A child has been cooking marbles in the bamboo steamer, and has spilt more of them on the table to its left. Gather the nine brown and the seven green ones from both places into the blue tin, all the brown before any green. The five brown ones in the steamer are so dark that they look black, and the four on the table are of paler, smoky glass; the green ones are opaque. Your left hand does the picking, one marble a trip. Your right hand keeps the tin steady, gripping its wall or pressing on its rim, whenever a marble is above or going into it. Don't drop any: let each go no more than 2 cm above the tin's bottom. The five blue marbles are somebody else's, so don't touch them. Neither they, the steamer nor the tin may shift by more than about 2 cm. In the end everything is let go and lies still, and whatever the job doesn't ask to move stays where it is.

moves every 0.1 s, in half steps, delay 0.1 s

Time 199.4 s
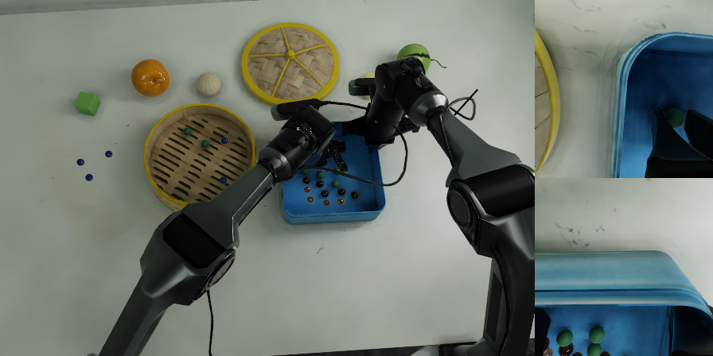C569 R553708345501600492600500505003 L518710338503598518599495511022

L500506500
hold
hold
hold
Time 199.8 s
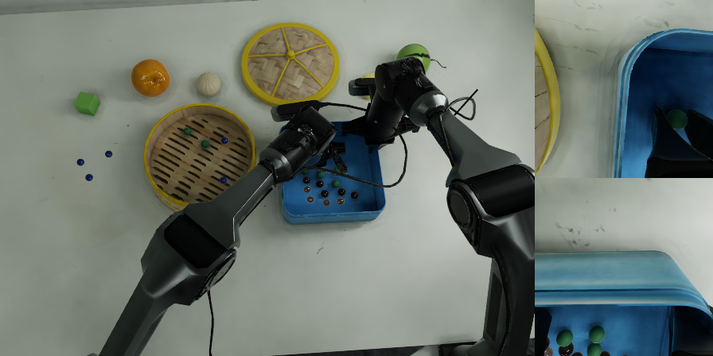C569 R553708345501600492600500505003 L518711338503598518599495511022

L500480502504500496500
L500458502505502493500
L496418502509504491500
L494380505513506491500
L485374509513508491506
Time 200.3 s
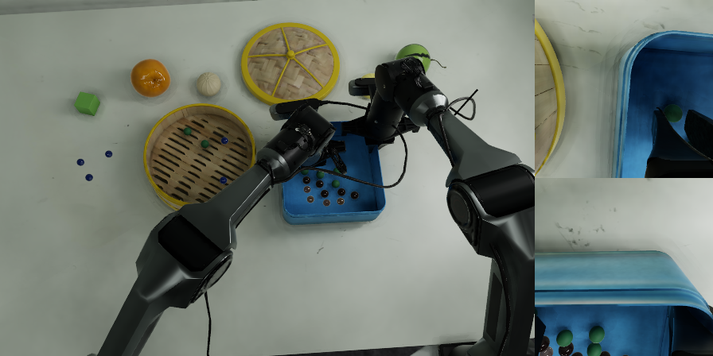C569 R553708345501600492600500505003 L518705338505598520599493510022

L472386507510510495506
L445426509502510502500
L421458513497510506500
L409478514495510507500
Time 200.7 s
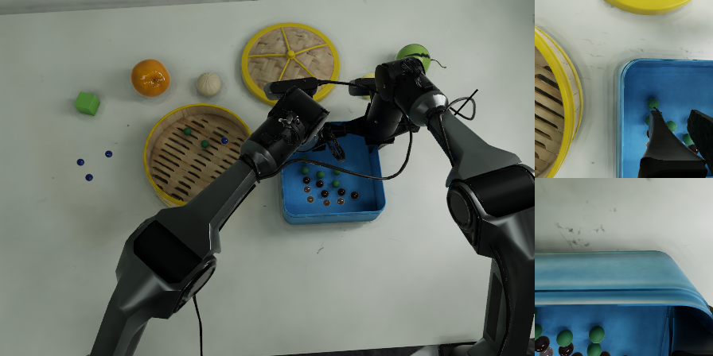C569 R553708345501600492600500505003 L514690340508596526599490504028

L407486513493512507500
L409486512493514507500
L417484512494514505500
L415486512494514505500
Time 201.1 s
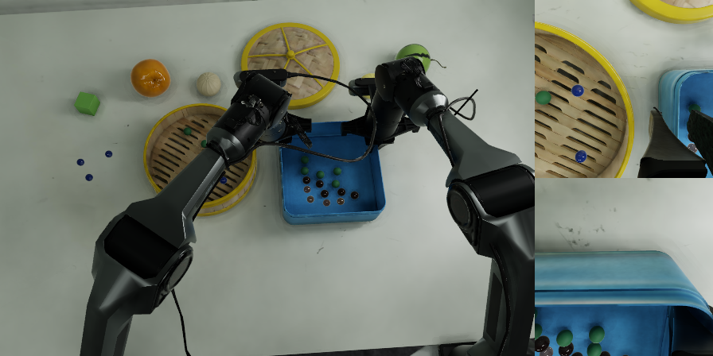C569 R553708345501600492600500505003 L501690342505597522600495500028

L413488510494514505500
L415488512494512503500
L415488512494512503500
L413490512494512503500
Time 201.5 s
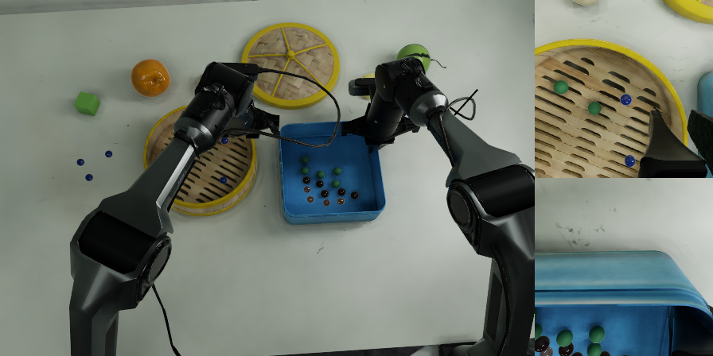C569 R553708345501600492600500505003 L486690345503598519600499492028

L417492510494512503500
L414496508494510501500
L420498507494510501500
L428496507494508499500
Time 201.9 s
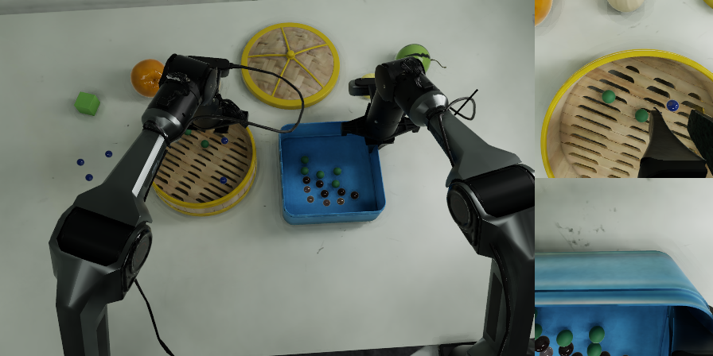C569 R553708345501600492600500505003 L472692348501599516599501486028

L446494505496506498500
L460502500496504498500
L470508499
L476512496
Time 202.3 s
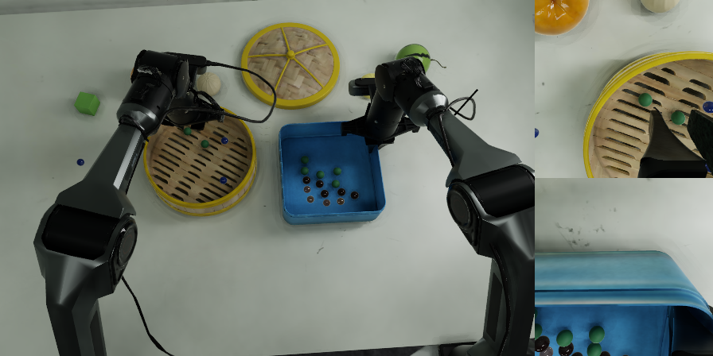C569 R553708345501600492600500505003 L462692350501599515599502484028

L480510500498502496500
L482508504
L486506505
L492510503498502498500
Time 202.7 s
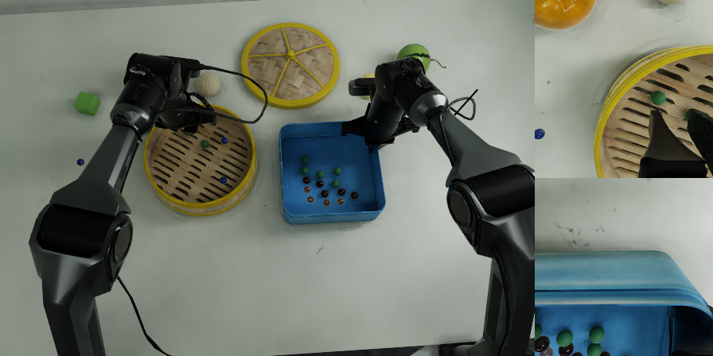C569 R553708345501600492600500505003 L459694350501599514599501483028

L496516500
L498518500
L498512500
L498504500
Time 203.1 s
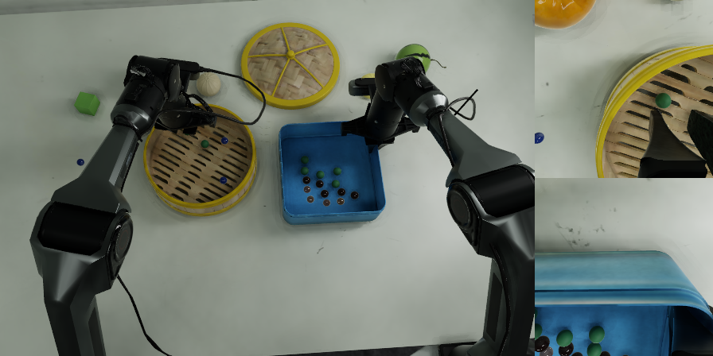C569 R553708345501600492600500505003 L459697350501599513598502482028

hold
hold
hold
L499510506
L501520510
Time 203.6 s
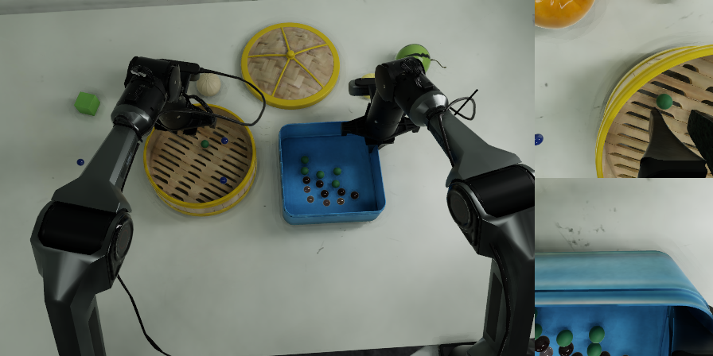C569 R553708345501600492600500505003 L459697350501599513598501482028

L501524512
L503520512
L503514512
L503510512
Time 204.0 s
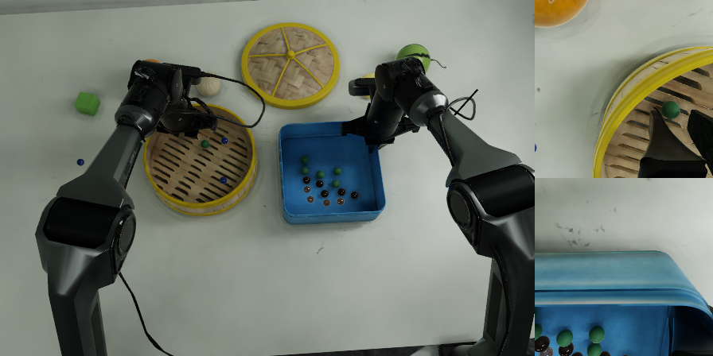C569 R553708345501600492600500505003 L459702350501599511598501482028

L501510510
L501510510
L501508508
L501506506
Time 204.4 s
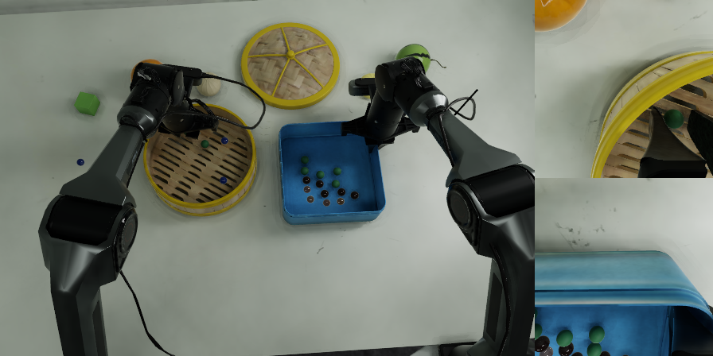C569 R553708345501600492600500505003 L459704351501599512598501482028

L500502504
hold
hold
L500500502502500498495
L500500502502500498495
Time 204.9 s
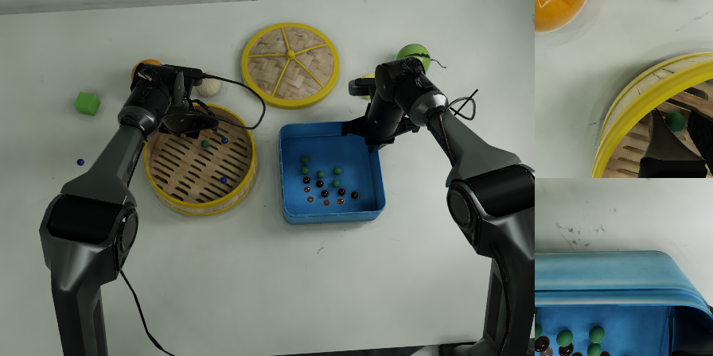C569 R553708345501600492600500505003 L459704352501599512598501482027

L502500502502500498490
L502500500500500498490
L502500498498500500490
L502500496498500500492
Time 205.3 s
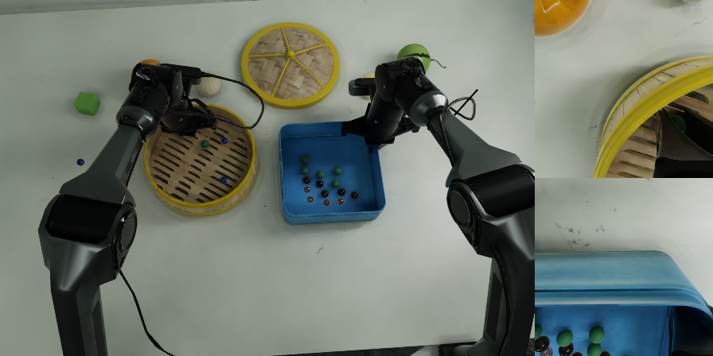C569 R553708345501600492600500505003 L459704352502599514598500482016

L502500496498500500493
L500500496498500500495
L500500498498500500505
L500482498
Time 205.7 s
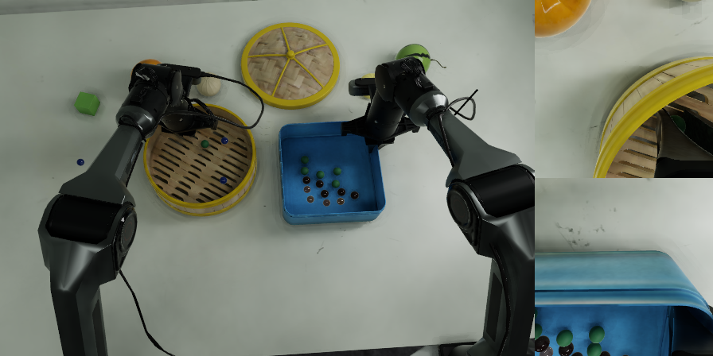C569 R553708345501600492600500505003 L459704352502599514598500482015

L500462498500500500500
L500426500504500500500
L500392504508500499500
L501406506510500499500
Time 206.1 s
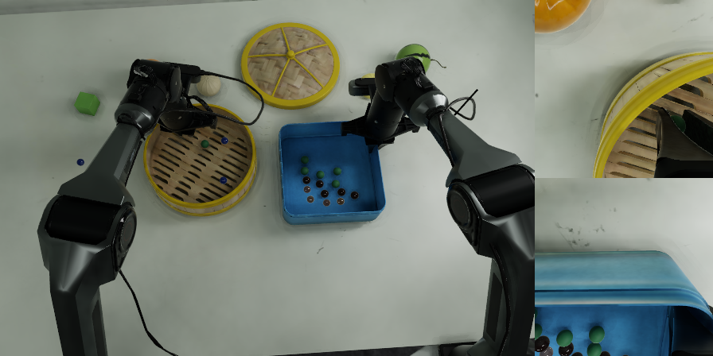C569 R553708345501600492600500505003 L459700352502599512598500482015

L499436506508500499500
L498470502
L498482502
L500482504
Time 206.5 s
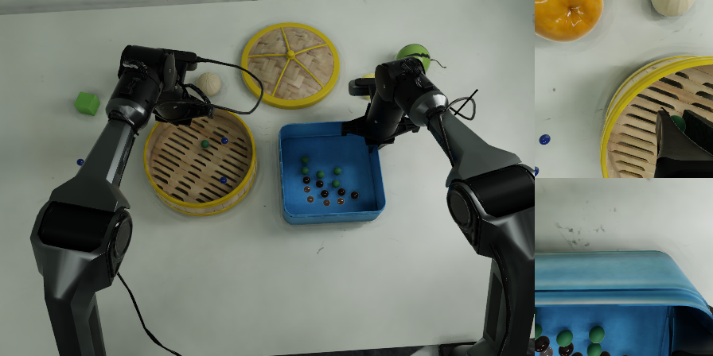C569 R553708345501600492600500505003 L459692352503599514598500482015

L500482504
L500484504
L498486504
L498490502
L498496500
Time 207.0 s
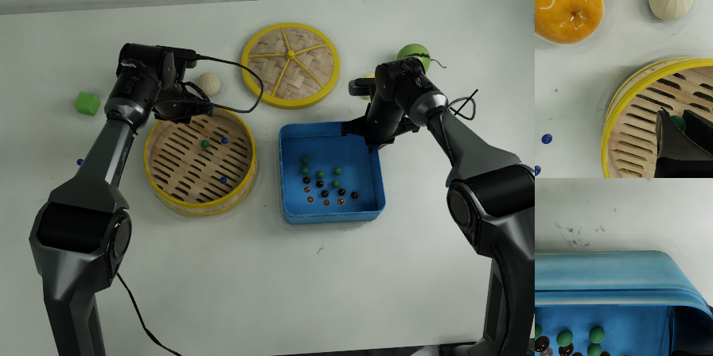C569 R553708345501600492600500505003 L459691353503599515598500482015

hold
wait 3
L524496494
L545490488502500500500
L571488483
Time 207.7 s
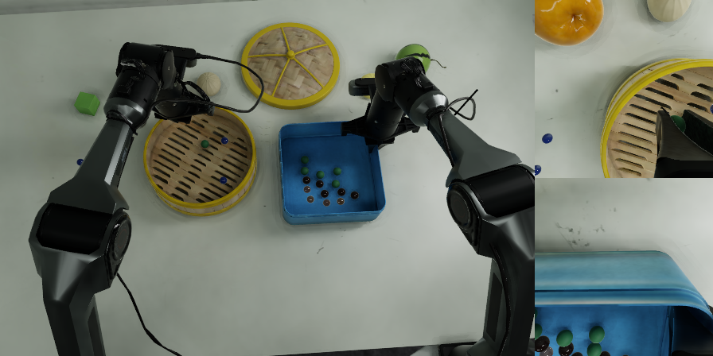C569 R553708345501600492600500505003 L460690352503599516598500482015

L587490480504498500500
L584496478
L582498478502496500500
L583498480504494500500
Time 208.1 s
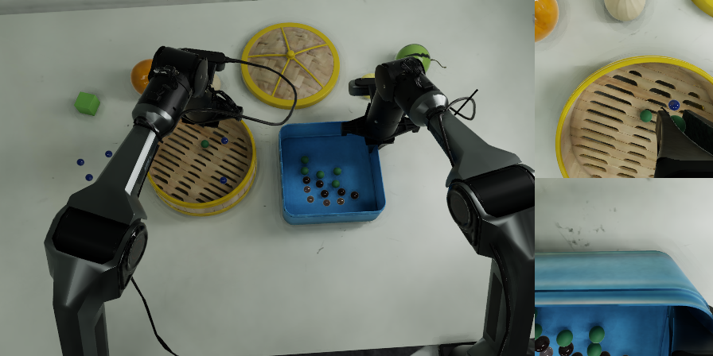C569 R553708345501600492600500505003 L473688349504598517598499482015

L581498483506494499500
L585498482508494499500
L587500484508494499500
L585500488508494499500
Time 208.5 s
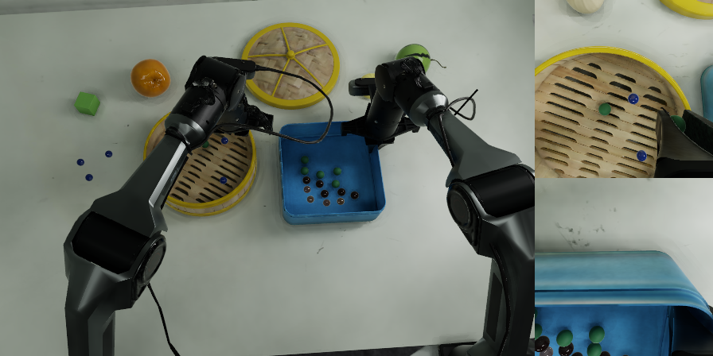C569 R553708345501600492600500505003 L486687345503598519599500484015

L587504490510494499500
L585510488508494499500
L583514486508494499500
L585518486508496497500
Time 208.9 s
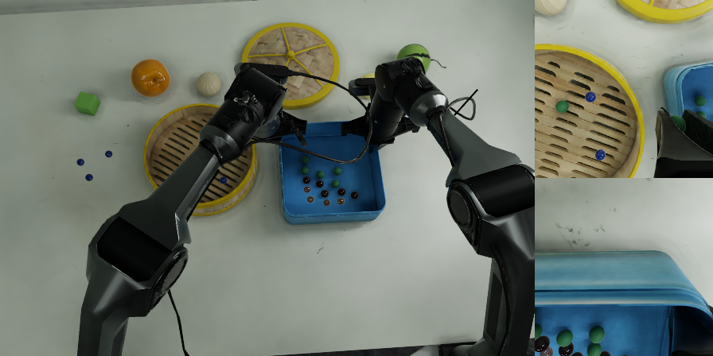C569 R553708345501600492600500505003 L501686342504597524599499487015

L585524484506496499500
L583528486506496499500
L577540487506494499500
L571550483504494500500
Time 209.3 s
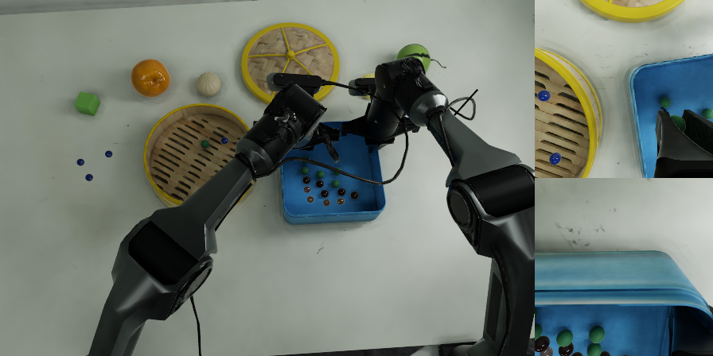C569 R553708345501600492600500505003 L513688340505596527599498488015

L561564486
L556568493502496502500
L540554500
L526550502
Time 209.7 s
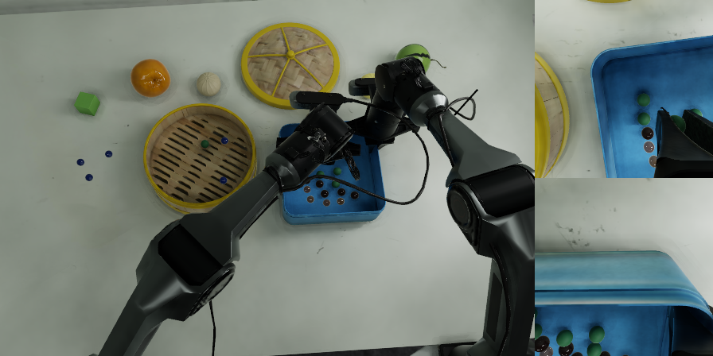C569 R553708345501600492600500505003 L523697336503596527600499491015

L518546502502500502500
L516546505500500502500
L514548501
L512538501
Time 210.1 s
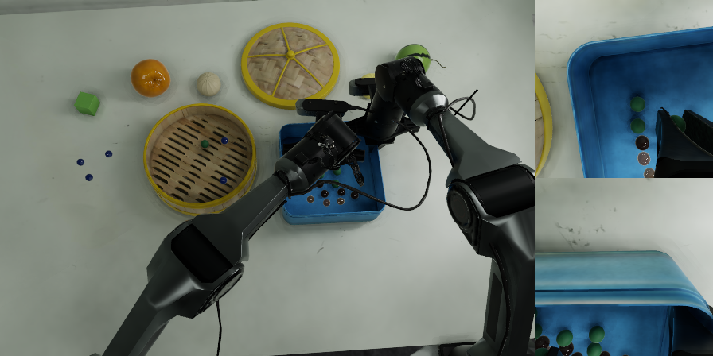C569 R553708345501600492600500505003 L525703336502596527600500491015

L512530501
L512526503
L510530503
L508532501
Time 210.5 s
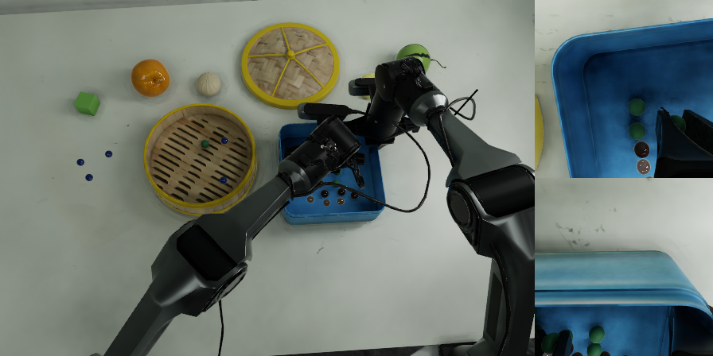C569 R553708345501600492600500505003 L526706336502597526600501491015

L506536499
L504534498
L504528498500500504514
L506522497500500504507
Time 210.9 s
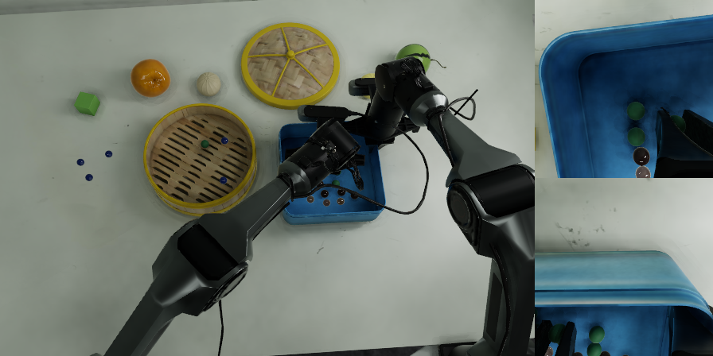C569 R553708345501600492600500505003 L526708336502596527600500491017

L506520499
L504514500
L502512500
L502510498
